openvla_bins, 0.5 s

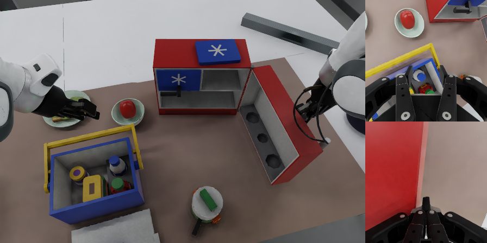R 361 -4 691, -2 55 83, 94 -26 20, 0. L -261 -15 649, 35 25 90, 94 -3 -35, 51. Camera 834, 0 -55 -83

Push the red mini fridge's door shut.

80 143 118 137 132 138 0 128 128 128 128 128 128 146
